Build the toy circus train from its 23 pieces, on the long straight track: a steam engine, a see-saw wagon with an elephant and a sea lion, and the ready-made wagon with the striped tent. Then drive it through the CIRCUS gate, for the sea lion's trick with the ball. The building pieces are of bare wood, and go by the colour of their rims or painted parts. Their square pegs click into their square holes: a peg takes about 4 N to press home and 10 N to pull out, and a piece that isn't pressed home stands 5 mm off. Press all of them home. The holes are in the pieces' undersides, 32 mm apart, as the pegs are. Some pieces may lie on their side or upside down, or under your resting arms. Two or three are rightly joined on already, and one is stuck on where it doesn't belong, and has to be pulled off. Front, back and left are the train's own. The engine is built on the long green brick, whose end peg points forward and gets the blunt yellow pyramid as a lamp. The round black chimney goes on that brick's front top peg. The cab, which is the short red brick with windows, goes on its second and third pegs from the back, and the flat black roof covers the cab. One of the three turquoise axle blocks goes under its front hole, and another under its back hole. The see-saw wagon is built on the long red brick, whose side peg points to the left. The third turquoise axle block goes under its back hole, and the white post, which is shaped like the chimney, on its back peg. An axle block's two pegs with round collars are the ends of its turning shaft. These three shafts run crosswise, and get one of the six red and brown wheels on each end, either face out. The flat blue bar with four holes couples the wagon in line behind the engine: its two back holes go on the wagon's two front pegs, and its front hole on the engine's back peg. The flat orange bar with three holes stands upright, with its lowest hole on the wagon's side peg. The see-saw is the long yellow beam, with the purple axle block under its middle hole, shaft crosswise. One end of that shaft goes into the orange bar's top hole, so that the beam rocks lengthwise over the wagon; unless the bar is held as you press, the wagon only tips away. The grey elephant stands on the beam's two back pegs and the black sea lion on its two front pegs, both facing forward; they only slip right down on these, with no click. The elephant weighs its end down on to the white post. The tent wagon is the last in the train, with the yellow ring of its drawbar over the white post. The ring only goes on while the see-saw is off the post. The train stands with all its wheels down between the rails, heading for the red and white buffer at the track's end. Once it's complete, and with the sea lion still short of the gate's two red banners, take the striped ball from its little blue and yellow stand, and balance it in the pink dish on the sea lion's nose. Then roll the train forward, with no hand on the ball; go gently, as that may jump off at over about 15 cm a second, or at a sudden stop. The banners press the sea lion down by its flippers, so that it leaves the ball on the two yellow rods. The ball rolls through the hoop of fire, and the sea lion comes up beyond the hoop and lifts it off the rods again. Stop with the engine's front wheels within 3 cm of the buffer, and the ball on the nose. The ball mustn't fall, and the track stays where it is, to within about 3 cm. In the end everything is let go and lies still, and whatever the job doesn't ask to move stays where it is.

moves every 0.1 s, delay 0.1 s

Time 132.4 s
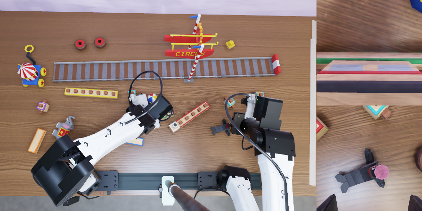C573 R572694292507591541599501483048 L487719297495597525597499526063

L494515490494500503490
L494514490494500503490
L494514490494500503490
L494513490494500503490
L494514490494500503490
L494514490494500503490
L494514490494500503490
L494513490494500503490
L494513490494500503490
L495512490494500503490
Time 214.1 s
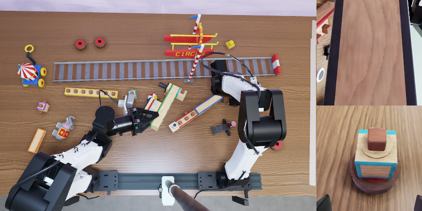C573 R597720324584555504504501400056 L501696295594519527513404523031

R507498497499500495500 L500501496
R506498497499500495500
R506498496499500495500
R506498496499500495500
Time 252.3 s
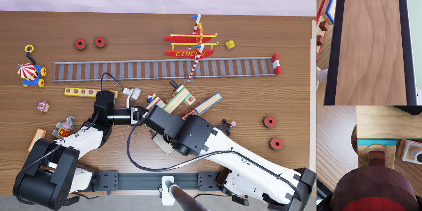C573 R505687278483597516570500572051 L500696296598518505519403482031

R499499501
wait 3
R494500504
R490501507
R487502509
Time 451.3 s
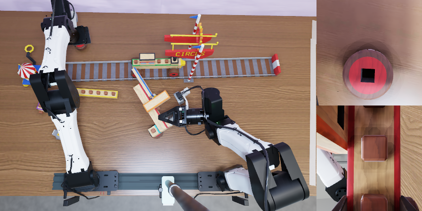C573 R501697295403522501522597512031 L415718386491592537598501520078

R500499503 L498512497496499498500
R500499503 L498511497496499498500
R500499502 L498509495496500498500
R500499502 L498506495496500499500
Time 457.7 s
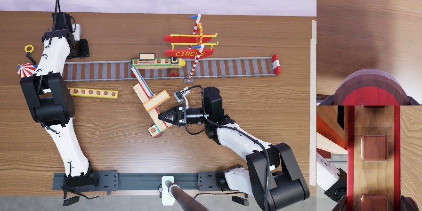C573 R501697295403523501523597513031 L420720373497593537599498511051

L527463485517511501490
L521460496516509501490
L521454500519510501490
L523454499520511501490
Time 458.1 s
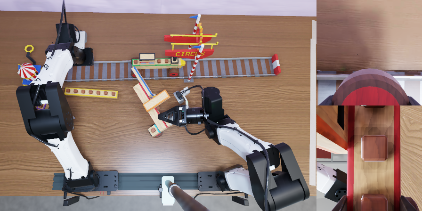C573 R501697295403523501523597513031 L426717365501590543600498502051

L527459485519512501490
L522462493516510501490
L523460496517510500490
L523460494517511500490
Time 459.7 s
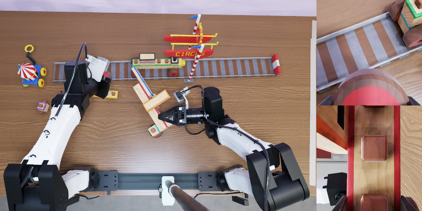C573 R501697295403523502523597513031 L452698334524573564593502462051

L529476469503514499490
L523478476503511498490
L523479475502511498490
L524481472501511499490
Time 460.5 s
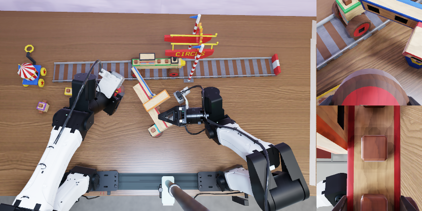C573 R501697295403523502523597513031 L466690317538573557582502443051

L527480465497512499490
L521478474500509498490
L521476474500508499490
L522473474499508499490
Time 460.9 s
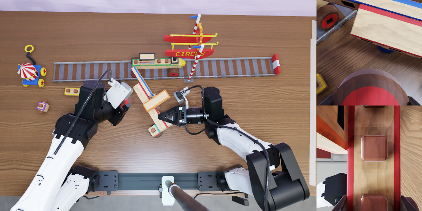C573 R501697295403523502523597513031 L472690307543576549575500434051

L527471468499510499490
L518472478500505499490
L516475477500504499490
L517476475499504500490
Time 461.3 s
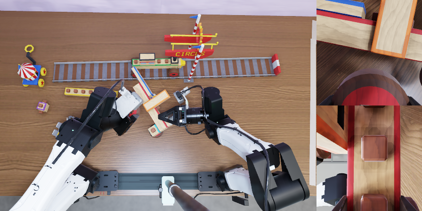C573 R501697295403523502523597513031 L480686297548578540566498425051

L523474468499506501490
L516475479
L513479480500501500490
L511483481500500500490
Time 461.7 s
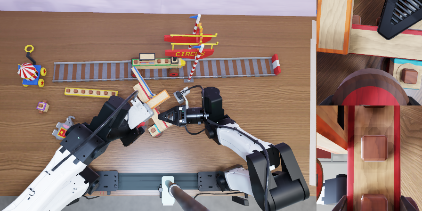C573 R501697295403523502523597513031 L486684288549581532559497419051

L514483478500502500490
L510481486
L504486494502498498490
L502491498503498497490
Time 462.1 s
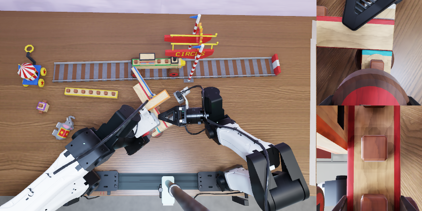C573 R501697295403523502523597513031 L490685281548584527555496416051

L502494498503499497490
L502498498503500498490
L503497499503500498490
L504493501503499497490
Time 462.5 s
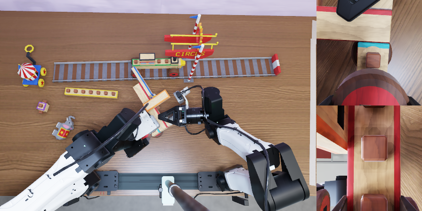C573 R501697295403523502523597513031 L489687279547585526554496416051

L504492502504499496490
L504493502504498496490
L504495501504498496490
L505493502504498496490
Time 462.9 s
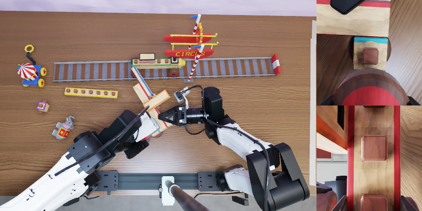C573 R501697295403523502523597513031 L489689278546585525554496416051

L505490503504498496490
L505488505504498495490
L505487505504498495490
L504487504504499496490
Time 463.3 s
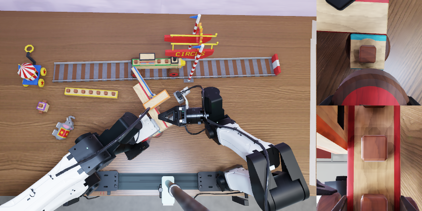C573 R501697295403523502523597513031 L489690277546585526554496416051

L504487504504498496490
L504488504503499496490
L504490503502499497490
L503492503
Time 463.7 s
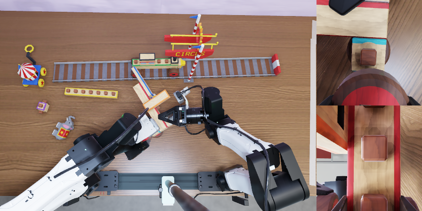C573 R501697295403523502523597513031 L490689278548583528555497416051

L502493502
L502495502
L500498501
hold
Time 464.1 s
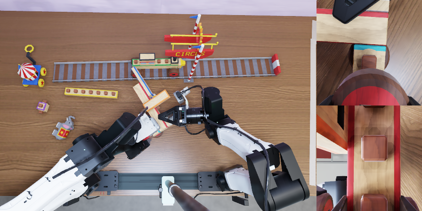C573 R501697295403523502523597513031 L490687278549582529555497417051

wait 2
L506499505
L512498510
L512499510
L512500511
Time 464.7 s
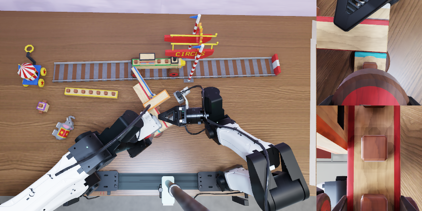C573 R501697295403523502523597513031 L492687280548583528555496417051

L511500510
L511501510
L509501508
L505504504
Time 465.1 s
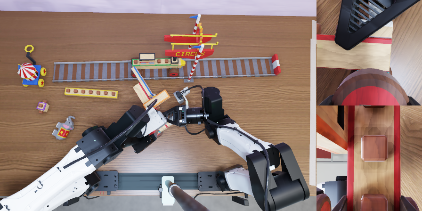C573 R501697295403523502523597513031 L495687283548583528555496417051

L503505501
L501507499
L500511498
L498515496
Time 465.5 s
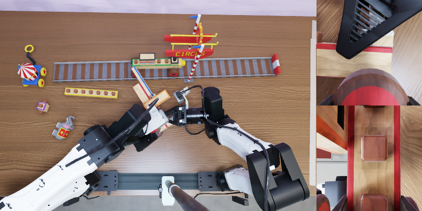C573 R501697295403523502523597513031 L497687284550582529555497417051

L498515495
L497512496
L498508497
L498507497
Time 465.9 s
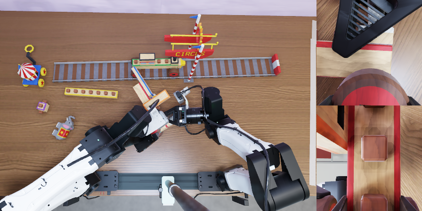C573 R501697295403523502523597513031 L497689283549582529555497416051

L497508497
L497508497
L497507497
L499503498
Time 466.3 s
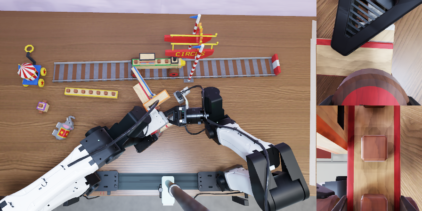C573 R501697295403523502523597513031 L496690283549582529555497417051

hold
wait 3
L500501500
L500502499
L500502499
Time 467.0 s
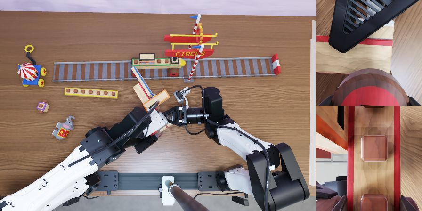C573 R501697295403523502523597513031 L496690283549582529555497417051

L499503498
L500503499
L500504499
L500504499
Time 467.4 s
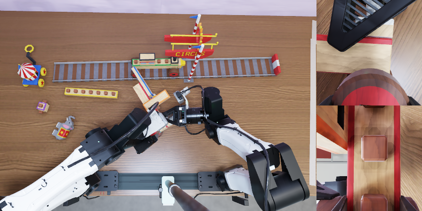C573 R501697295403523502523597513031 L496691282549582529555497417051

L500503499
L500502499
L500502499
L500502499
L500502499
L499502499
L499502499
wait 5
L500503500500500501490
L500505500501500502490
R500499500 L500508500500500503490
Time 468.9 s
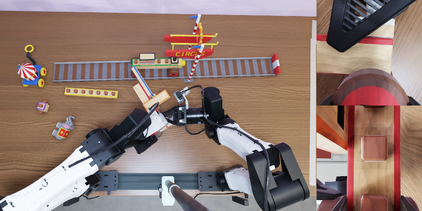C573 R501697295403523502523597513031 L496691283549582530555497417051

R499497499500499501490 L499510499499499503490
R499497499 L498510499499499503490
R499494498500498502490 L497512498498499504490
R498491497501497503490 L495513496497500505490
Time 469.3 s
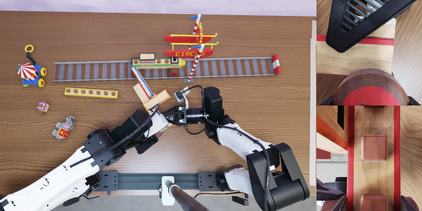C573 R501697295403523502523596513031 L497692283548582531556499417051

R498491497501497504490 L495513496496500505490
R498491497501497503490 L495513496496500504490
R498491497501497503490 L495512496496500504490
R498491497501497503490 L495512496496500504490
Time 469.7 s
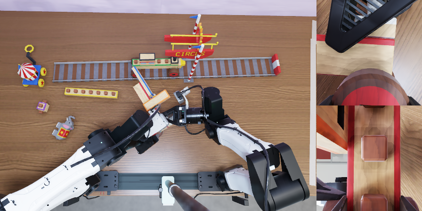C573 R501697295403523502523596513031 L497693283548582531556499417051

R498491497501497503490 L495512496496500504490
R498491497501497503490 L495512496496500504490
R498491497501497503490 L495511495497500504490
R498491498501497503490 L494509495497500504490
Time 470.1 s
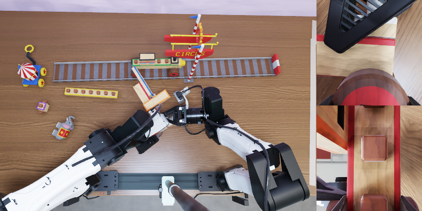C573 R501697295403523502523596513031 L497693283547582531556499417051

R498491498501497503490 L494509496497500504490
R498492498501497503490 L494509496497500504490
R498492498501497503490 L494509496497500504490
R498492498501497503490 L494509495497500504490
R498492498501498503490 L495508495497500504490
R498492498501498503490 L494509496497500504490
R498492498501498503490 L494509496497500504490
R499494498500498502490 L494508496497500503490
R499495498 L495509495497501504490
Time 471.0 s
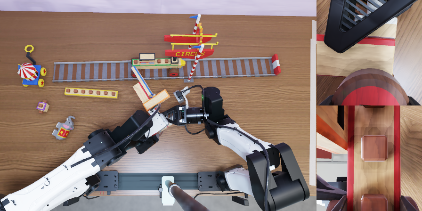C573 R501696295402522502522597513031 L497693283548582532556499417051

R499495498 L495509495497501504490
R499495498 L495509495497501504490
R499496498 L495509495497501504490
R499496498 L495510495497501504490
R499496498 L495510495497501504490
R499497498 L495510496497500504490
R499497498 L495510496497500504490
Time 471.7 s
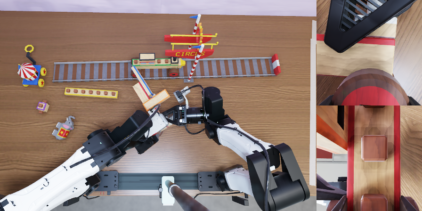C573 R501696295402522502522597513031 L497692283548582532556499417051

R499497498 L495511496497501504490
R499497498 L495511496497501504490
R499498499 L495511496497500504490
R499498499 L495512495497501504490
R499498498 L495512496497501505490
R499498498 L495512496497500505490
R499498499 L495512496497501504490
R499498499 L495512496497501505490
R499498499 L495512496497501505490
R500498498 L495512496496501505490
R500501499 L497509497497500504490
R501504500500500499490 L498507497498501503490
R501505500 L498507497498501502490
R502507500 L499505498
R502509500499502498490 L500504499499501501490
R502509500 L500504498499501501518
R502509500 L500504498499501501518
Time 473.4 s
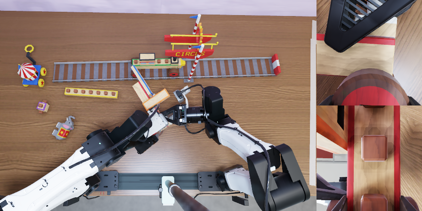C573 R501695296402521501521597513031 L497692283548581532556500417051

R502509500 L500504499499501501516
R506523506499507493490 L504495502
R508536510494512490490 L508483505504501494500
R508537510494512489490 L509483506505501494500
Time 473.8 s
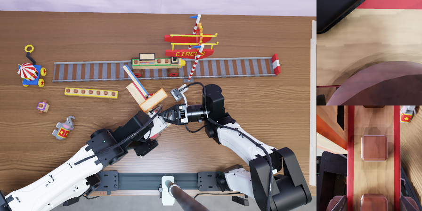C573 R499688293401513493512597519031 L494698281543586527556498417067

R507535510494511489490 L508483507505500494500
R506527511496511491490 L508484507505500495500
R504518511499509493490 L507486507504499496500
R503511511501508495490 L504492505503500498500
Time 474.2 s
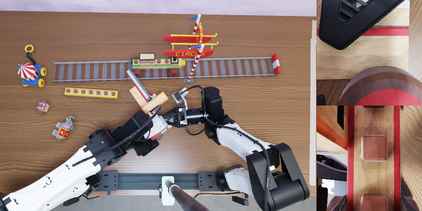C573 R501695292402518495518598513031 L496695281547584528555497416067

R501505511502506496490 L501498503
R501502509502505497490 L498502500
R500500506501503499490 L498503499
R500498504 L498503499
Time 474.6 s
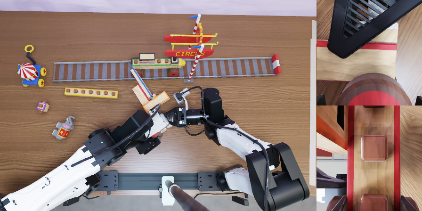C573 R501697294403523501523597512031 L497693283548582530555498417067

R500497502 L498503499
R499496501 L499503499
R499496501 L499503499
R499497501 L499503499
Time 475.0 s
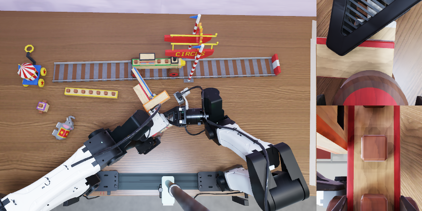C573 R501697295403523502523597512031 L497693283548582530555499417067

R499498500 L498503499
L499503499
L499503498
L499503498
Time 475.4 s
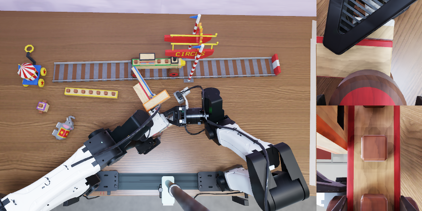C573 R501697295403522502523597513031 L497693283548582530555499417067

L499503499
L499503499
L494495496
L489487493
L483474489499498500500
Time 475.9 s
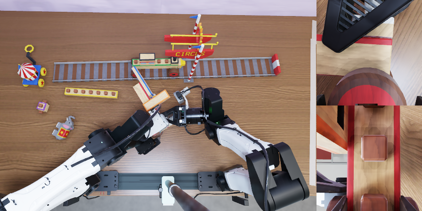C573 R501697295403522502523597513031 L496693282547583530555499417067

L480462487
L484465490500497499500
R504499496502497499490 L475473492498490500500
R507499493504495498490 L466481494496483502500
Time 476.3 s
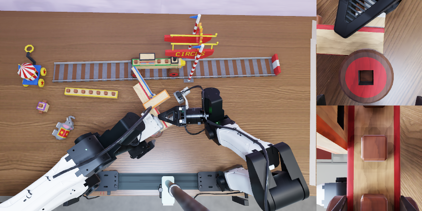C573 R501697295403522502522597513031 L492683279548582531555499417067

R507499493504495498490 L468486496496484502500
R511495491508492498490 L464490502497481502500
R515493486511489498490 L459498507496478502500
R513493487510490499490 L466501506496481502500
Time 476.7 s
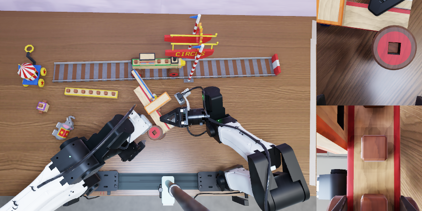C573 R504698294403525498524595517031 L482680278542584536567498426067

R516495480511486498490 L465504506497480501500
R519497473511482497490 L464507506496479501500
R523495470513479496490 L457511509496475501500
R525497464512478496490 L456513510495474502500
